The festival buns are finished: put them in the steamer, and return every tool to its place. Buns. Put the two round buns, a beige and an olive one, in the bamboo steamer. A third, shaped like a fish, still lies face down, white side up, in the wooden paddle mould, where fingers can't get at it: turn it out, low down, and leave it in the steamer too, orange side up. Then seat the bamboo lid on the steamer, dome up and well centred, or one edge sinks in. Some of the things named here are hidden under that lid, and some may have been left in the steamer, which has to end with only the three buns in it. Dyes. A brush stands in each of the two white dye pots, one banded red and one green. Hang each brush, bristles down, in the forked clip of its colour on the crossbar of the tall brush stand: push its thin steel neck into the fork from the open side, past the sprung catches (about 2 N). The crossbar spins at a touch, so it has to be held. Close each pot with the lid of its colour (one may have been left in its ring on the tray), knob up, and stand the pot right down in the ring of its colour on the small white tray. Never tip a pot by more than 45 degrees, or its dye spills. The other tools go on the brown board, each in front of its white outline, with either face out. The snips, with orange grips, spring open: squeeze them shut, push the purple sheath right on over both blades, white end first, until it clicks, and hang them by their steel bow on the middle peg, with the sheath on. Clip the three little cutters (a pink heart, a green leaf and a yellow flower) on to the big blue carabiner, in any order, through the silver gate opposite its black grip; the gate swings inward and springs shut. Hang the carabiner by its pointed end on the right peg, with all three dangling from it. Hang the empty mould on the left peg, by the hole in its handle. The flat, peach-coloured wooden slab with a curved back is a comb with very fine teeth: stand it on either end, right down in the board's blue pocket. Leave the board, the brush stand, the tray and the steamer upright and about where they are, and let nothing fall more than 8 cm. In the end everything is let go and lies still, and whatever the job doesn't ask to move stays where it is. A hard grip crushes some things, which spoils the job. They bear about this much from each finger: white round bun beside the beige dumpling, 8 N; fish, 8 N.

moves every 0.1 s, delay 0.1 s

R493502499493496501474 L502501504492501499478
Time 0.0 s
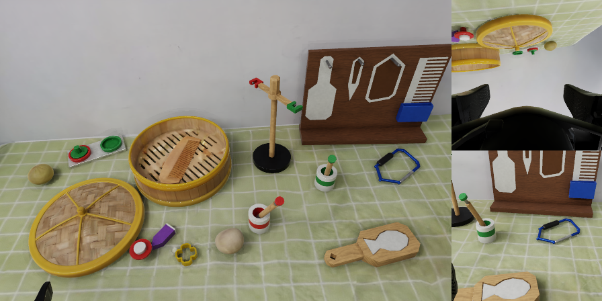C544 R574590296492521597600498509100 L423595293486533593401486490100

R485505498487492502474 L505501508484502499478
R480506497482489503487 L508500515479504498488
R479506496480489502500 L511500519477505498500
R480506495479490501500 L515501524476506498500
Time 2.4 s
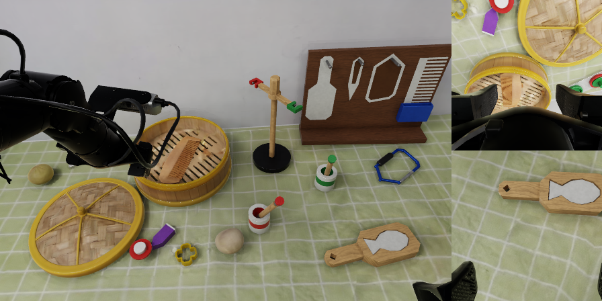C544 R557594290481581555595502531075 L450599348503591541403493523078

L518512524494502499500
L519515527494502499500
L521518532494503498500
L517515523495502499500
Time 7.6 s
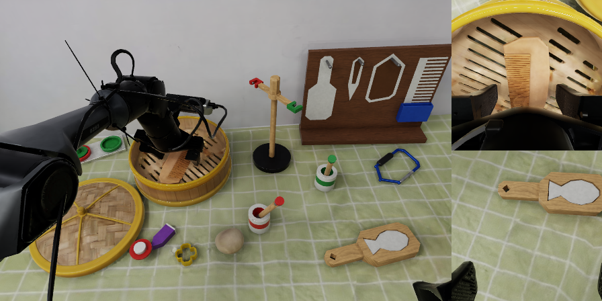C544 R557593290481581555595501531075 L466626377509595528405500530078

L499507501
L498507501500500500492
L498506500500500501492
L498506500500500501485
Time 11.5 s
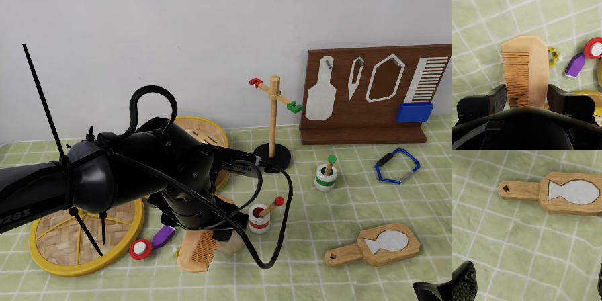C544 R557593290481581555595501531075 L486611321504597524406496533054

L523492478506503495490
L528494473506505494490
L522493481506504495490
L525497486505503495490
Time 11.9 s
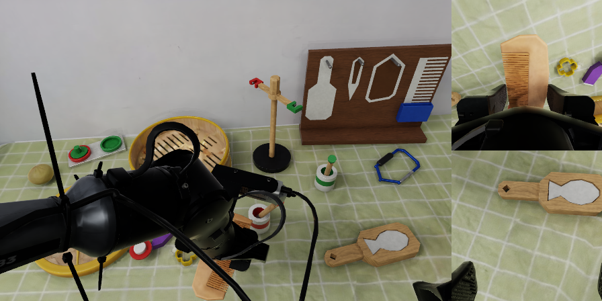C544 R557593290481581555595501531075 L492612311508596526407497537054

L530503489504503496490
L536508487503504497490
L528507491502503498490
L529509496502502497490
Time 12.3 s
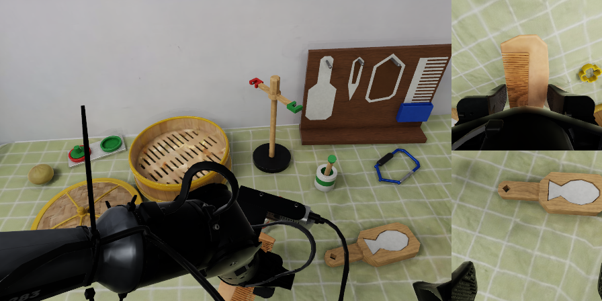C544 R557593290481581555595501531075 L500616305510596527409498542054

L533510500502501497490
L537513500502502497490
L531509501502501497490
L524508503503501497490
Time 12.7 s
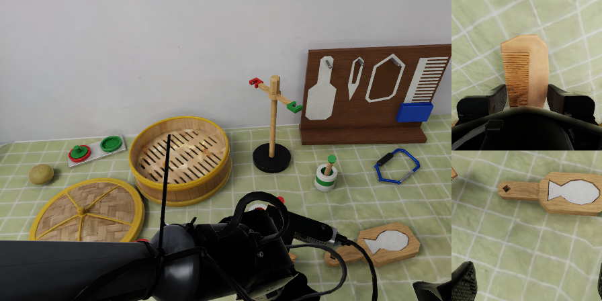C544 R557593290481581555595501531075 L508623302510596526410498544054

L519507504503500497490
L517506505503500497490
L516504505503500496490
L514499506503500496490
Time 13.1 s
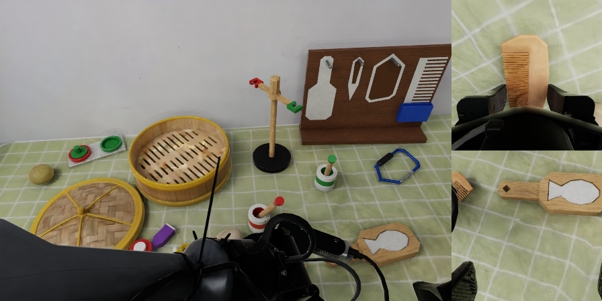C544 R557593290481581555595501531075 L512629301510596526410497544054

L511498506502500496490
L509498506502500497490
L508499506502500497490
L507500506502500497490
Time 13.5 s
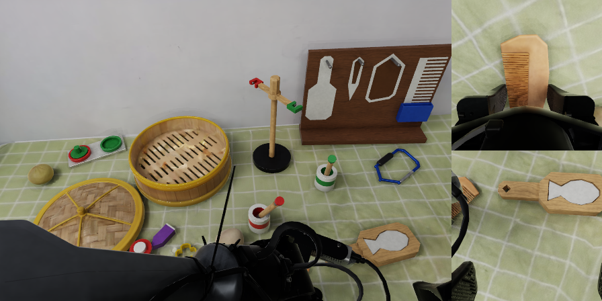C544 R557593290481581555595501531075 L513632301510596526410498544054

L507500506502500497490
L505500505
L503499504
L501499504
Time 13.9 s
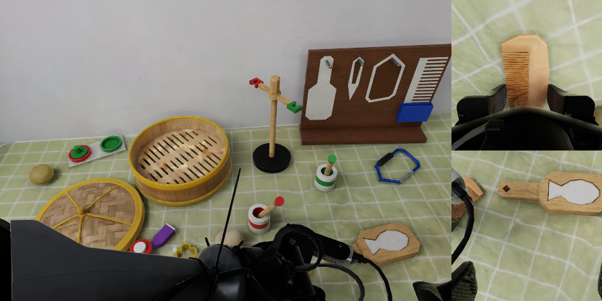C544 R557593290481581555595501531075 L515633302513596527410500545054

L501498504
L501498503
L501498503
L501498503
L500498503
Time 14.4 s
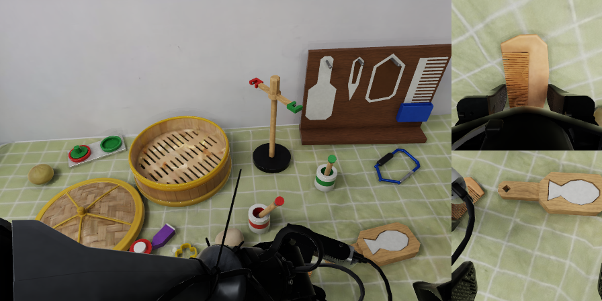C544 R557593290481581555595501531075 L515633302513595527411499545054

L501498502
L501498502
L501498501
L501498501
L501499501
L501499501
hold
L501499501501500500517
L500499500501500500517
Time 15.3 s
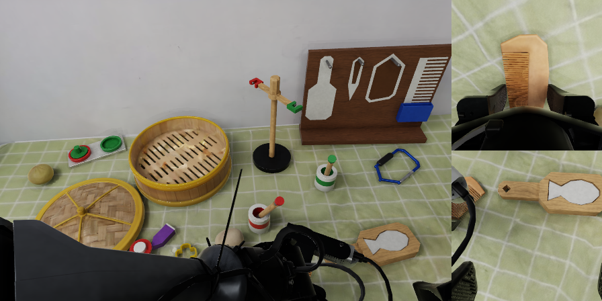C544 R557593290481581555595501531075 L515633302513595528411499545056

L500499500500500500512
hold
hold
hold
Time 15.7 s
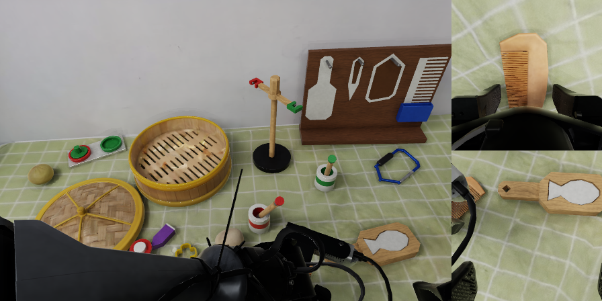C544 R557593290481581555595501531075 L515633303513595528410499544070

hold
R490504502493504500500 L498485498500500500492
R481508505487507500500 L495470496500500499492
R483507504489506501500 L496472497500500499485
R484508502489506501500 L486473500500500496485
R484510501489507501500 L475476504500501494485
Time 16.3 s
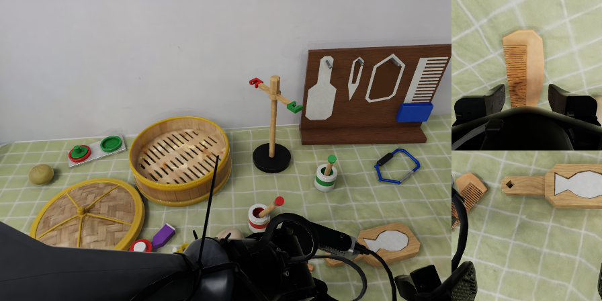C544 R553595292485587548596503526075 L514626302514595528411500545054

R481512502487508500500 L466475506501501492489
R486509500490507501500 L475482505501501493494
R485510500490507501500 L476483505503501492500
R484511500489508500500 L473482507505500490500
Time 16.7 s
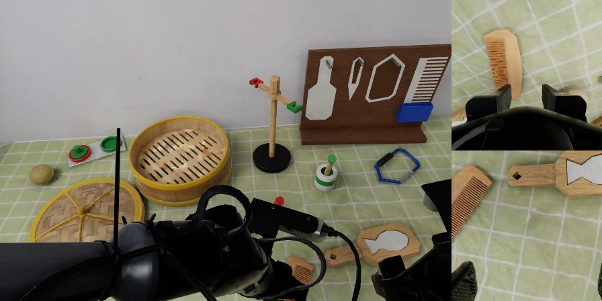C544 R548598294489592538598504519075 L505619304519594528411505545041

R481512501488509500500 L466479508506500488500
R485510500491507500500 L475484507505500491500
R485511500491508500500 L475483507507499491500
R483511501491510501500 L472482508509498491500
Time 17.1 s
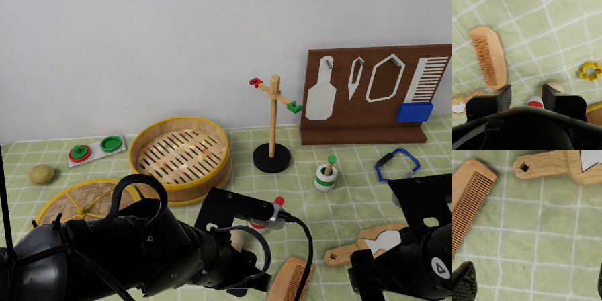C544 R543602295493595529599505510075 L495613306528590533411511545041

R480513501489511501500 L466479510511497489500
R485510500491509501500 L475483507509498492500
R481513500490511500500 L475485507511497493500
R475516502488515500500 L471485509512496493500
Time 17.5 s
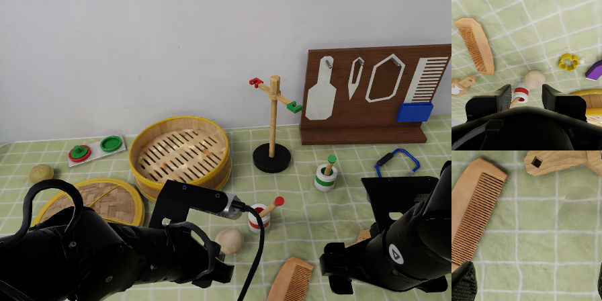C544 R537606296495598521600505500075 L485608309535584542411515543041

R468521504486519500500 L478489507510497495500
R467521504486520501500 L489493505506499497500
R477515500490514501500 L498496502503499498500
R480513499491513501500 L500498501
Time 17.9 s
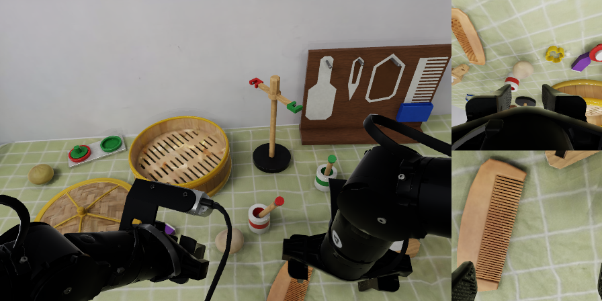C544 R529612299498599510599504483075 L479605310537579549411515542041

R482512499492512501500
R481511500492512500500
R484509499494510500500
R487507498495509500500
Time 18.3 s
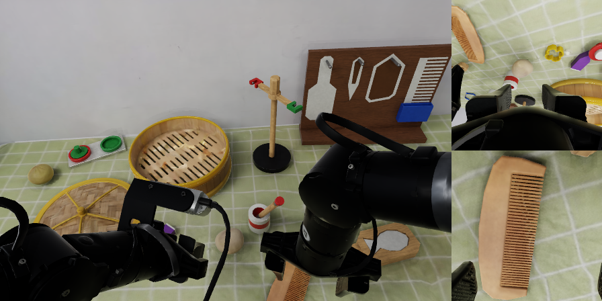C544 R522616300498600502595502469075 L479605311537578551410516541041

R490506497495507500500
R491505497495506501500
R492505497496506501500
R492505497496506500500
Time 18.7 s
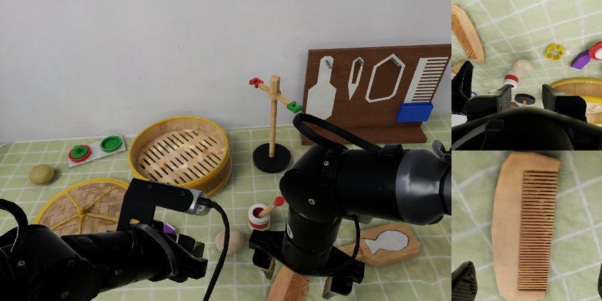C544 R518619301498600498593501463075 L479604311537577551410516541041

R493504498496506500500
R493503498497505500500
R496502496497503500500
R498501496498502500500
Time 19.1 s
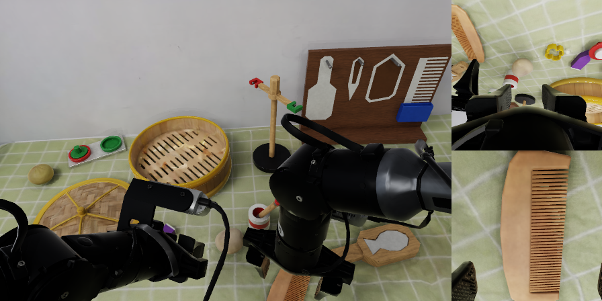C544 R516620302498600496591501458075 L479605311537577551410516541041

R499500495
R500499495
R499499495
R499499495
R500499496
R500499498
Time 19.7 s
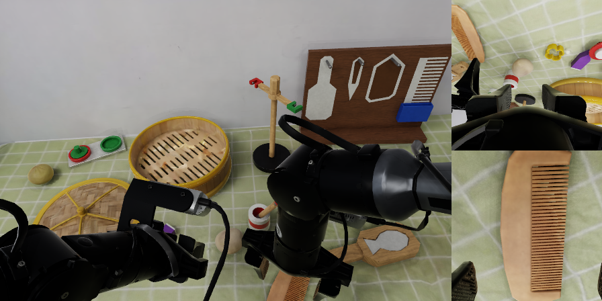C544 R516620301498600495590500457075 L479605311537577551410516542041

hold
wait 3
R499509500
R498518500
R497518500
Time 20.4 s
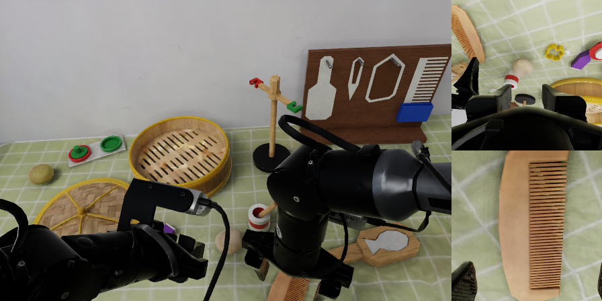C544 R516621301498600494590499457075 L479605311537577551410516542041

R498521499
R498520499
R499520499500501500500
R499518499
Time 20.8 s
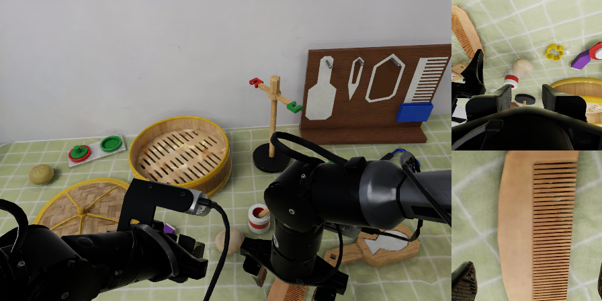C544 R515626301498600495590499457075 L479605311537577551410516542041

R499514499
R500513499
R500513499
R501514499
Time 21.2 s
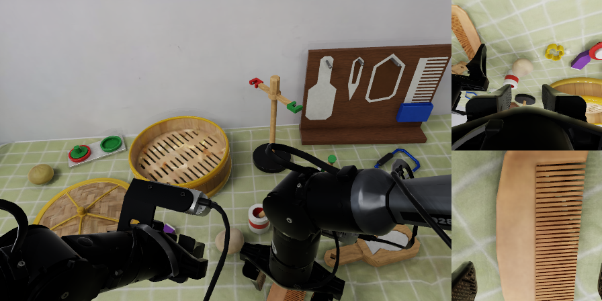C544 R514629301498600495590500456075 L479605311537577551410516542041

R501514499
R501511499
R501508499
R501505499
